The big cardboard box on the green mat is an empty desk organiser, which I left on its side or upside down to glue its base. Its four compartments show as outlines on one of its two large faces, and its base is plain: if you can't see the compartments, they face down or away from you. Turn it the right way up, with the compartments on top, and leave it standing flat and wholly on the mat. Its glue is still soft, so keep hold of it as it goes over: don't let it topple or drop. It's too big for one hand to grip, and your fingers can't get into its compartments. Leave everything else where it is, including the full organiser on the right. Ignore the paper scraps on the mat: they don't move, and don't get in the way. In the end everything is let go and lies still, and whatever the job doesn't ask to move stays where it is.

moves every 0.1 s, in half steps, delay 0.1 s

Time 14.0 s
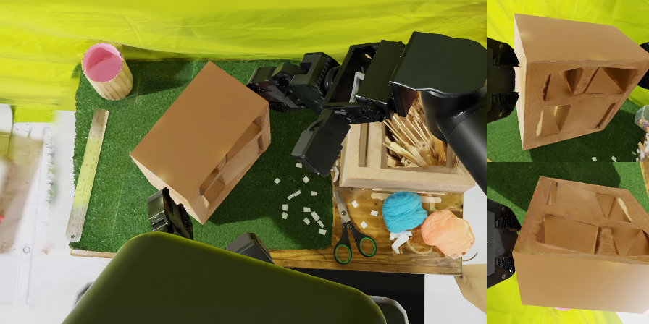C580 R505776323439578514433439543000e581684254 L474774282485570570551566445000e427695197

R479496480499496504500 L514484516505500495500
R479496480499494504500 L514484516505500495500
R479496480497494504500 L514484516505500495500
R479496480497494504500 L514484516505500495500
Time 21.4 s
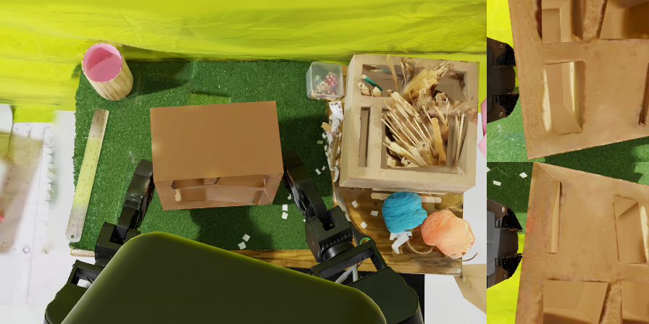C580 R516791301457534584492406534000e574698208 L465789296524539589490592462000e410693215

R475492493 L526492495
R475492493 L526492495
R477492493 L526492495
R477488491492496503500 L528488495493502495500
R476484489484496500500 L528482495485502492500
R479470491476498501500 L530472494474504489500
R477462491468498502500 L527470493467504490500
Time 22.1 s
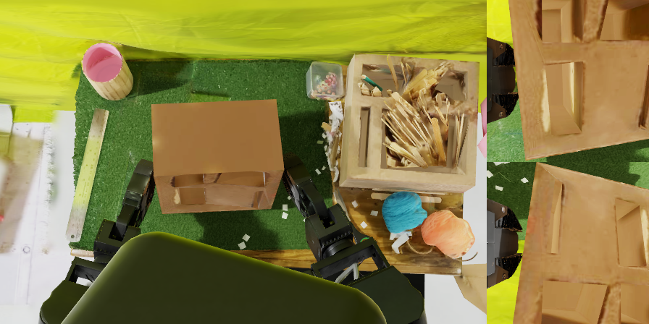C580 R517791299458546578490412546000e578696206 L465788295524550583491587451000e405690216

R477458493468500502500 L528466497466504488500
R477460495468500502500 L528466501466504488500
R475466493468498502500 L525470505467502490500
R477470495468498502500 L529472505469502490500
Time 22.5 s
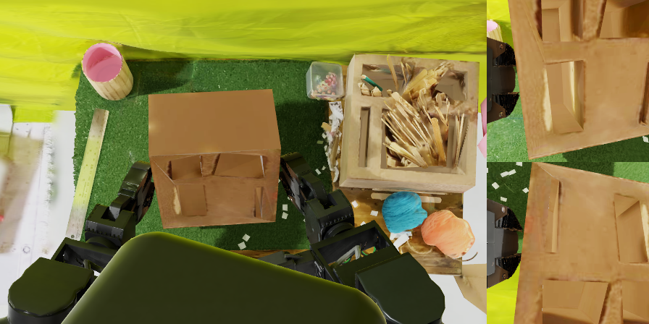C580 R517787297461566564488428568000e585693203 L465786294526570566493570429000e396685220

R479476497468500502500 L529476505469504490500
R480478498468500502500 L529478505466504488500
R480482498466500502500 L531482506466504488500
R480484502466500502500 L531484506469504490500
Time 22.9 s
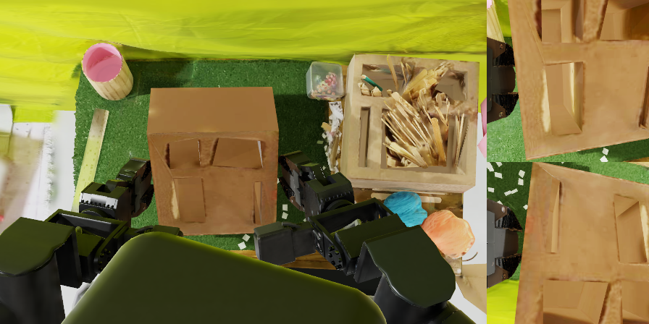C580 R517786295463582544488449585000e586693207 L466786293529584545495549413000e392681226

R480488504468500502500 L529488506469504490500
R480492502468500502500 L529490506467504490500
R478498499466500502500 L527496509467504492500
R480500500466502502500 L529500508467504492500
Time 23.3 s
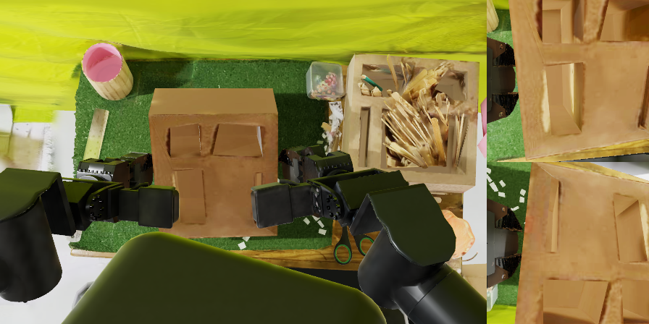C580 R517787295465591521489473596000e583695215 L466787293531592522496524403000e393681233

R482504502466502502500 L529502506467506490500
R480506500466500502500 L529506506467506490500
R480510500466500502500 L529508508467504492500
R482514500464502502500 L529510506465504492500
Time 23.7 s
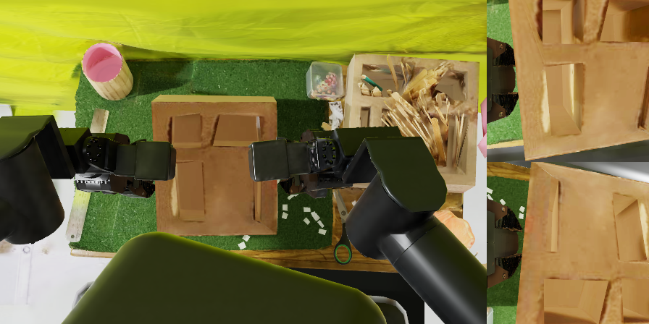C580 R517789294467594498491499600000e577696227 L466790293533594497495498400000e399682242

R482516498466502502500 L529514505467504492500
R482514500470500502500 L529514506471504492500
R480508498478500503500 L527506503479504493500
R480504500480500502500 L527502503481504494500
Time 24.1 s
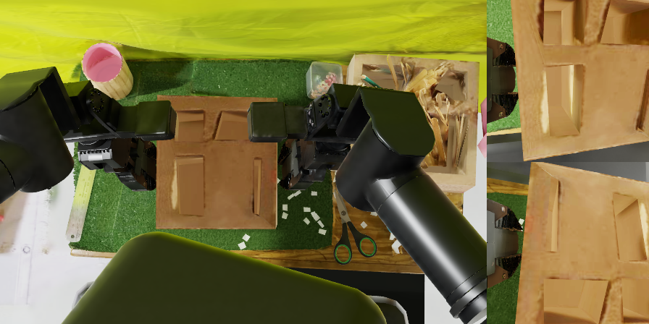C580 R517793294468592478494521598000e570695239 L466794294535591477494477403000e408684252

R479504497478500503500e473482558 L526502501477504493500
R480504500486500504500e485484542 L529504503487504494500
R484506502 L531504504497502494500
R479508497 L526506497499502494500
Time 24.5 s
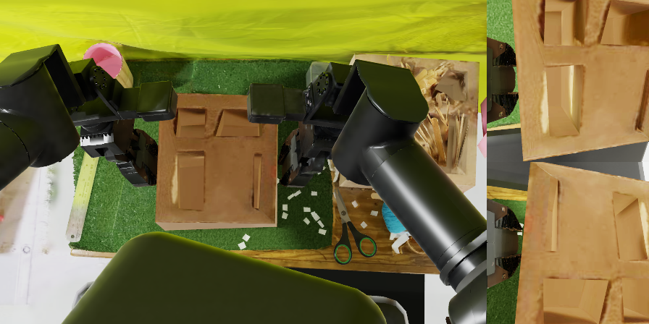C580 R518796294468590470495531595000e566692247 L467797294535588467493467406000e414685256

R477504497 L524502499501504494500
R478498499 L524496499501504494500
R478494501 L524494499
R476492501501498506500 L524494499
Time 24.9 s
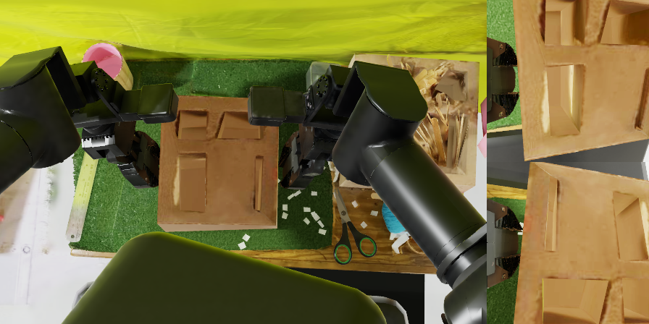C580 R518797294468590469495531595000e565692247 L467798294536587467492468406000e416686257

R476492499501498506500 L524494499
R476492499 L524492499
R478492499 L524492499
R478492499 L524492499
R478492499 L524492499
R478492499 L524492499
R478492499 L524492499
R478492499 L524492499
R478492499 L524492499
R478492499 L524492499
R480496498 L522498499
R482500500500498502500 L520504500499502494500
R484504500 L520508500499502492500
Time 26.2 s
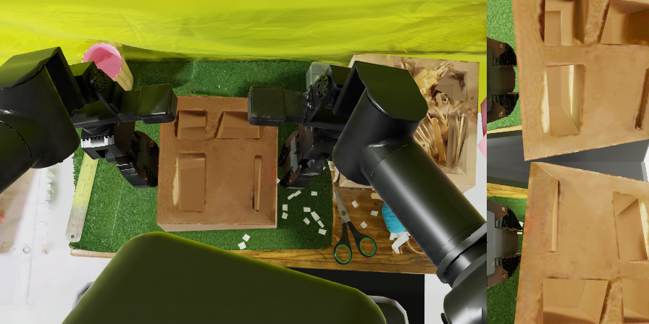C580 R518798294468590469495531595000e565692248 L467799294536587467492468406000e417686257

R484504500 L516510500499502492500
R492502499 L512504501499500494500
R496500500 L506500501
R508498501e517492510 L494498501
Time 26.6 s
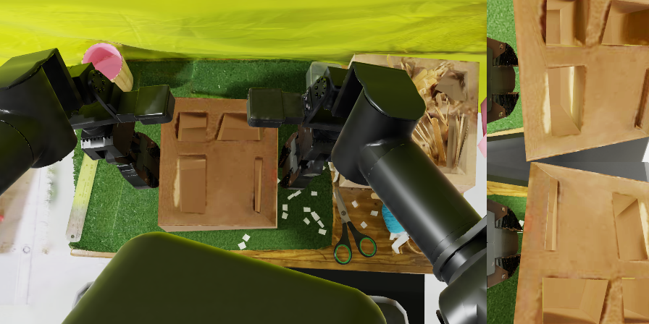C580 R518799294468590469494531595000e565692248 L466801294538586467491467406000e418686258

R520498502e527492509 L480500500
R525482505 L478482505
R517464506 L479466507
R511444511 L490444513
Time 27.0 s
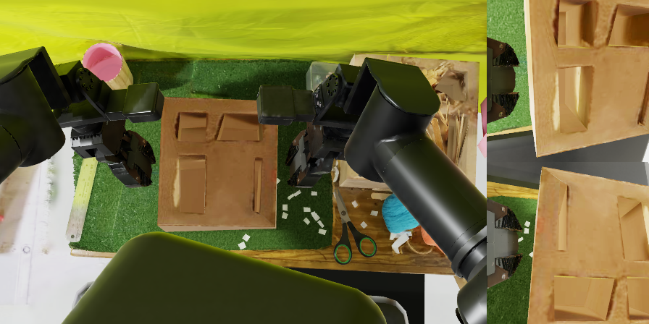C580 R521795295468589469493531595000e570690249 L463797295539586467491468406000e414684257

R514434514 L490432513
R516428518502500500540 L484428516502502500540
R514428516502500500540 L486428518502502500540
R514428516500500500540 L486426518500500498540
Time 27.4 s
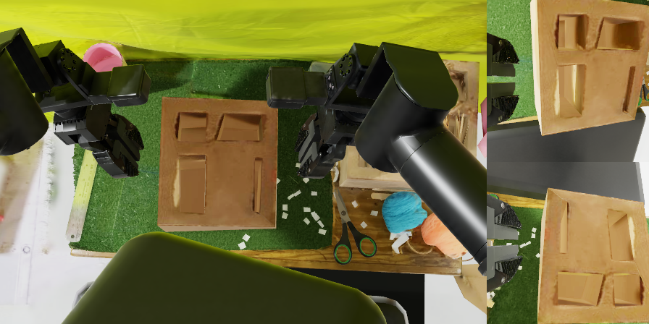C580 R524781297468589469494531595026e578689248 L459784298538586467491468406026e405680256

R514428516500500500540 L486424520500500498540
R510456515502500500540 L492454513502500500540
R505486507502500500533 L501484506502502500533
R504500500500502500520 L503498496500502498520
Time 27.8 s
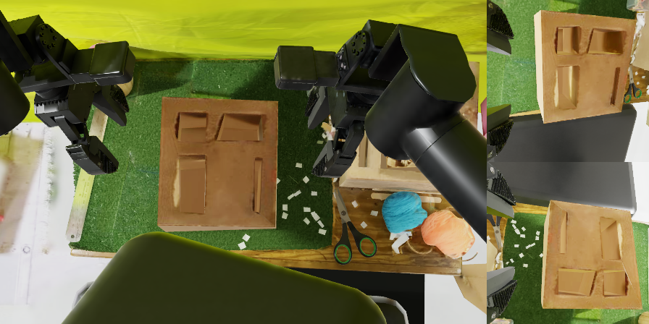C580 R525772300468590469493530595072e582687248 L457774301539586467491468406073e400676256

R504500500500502500509 L501500496500500500509
hold
L501500496
hold
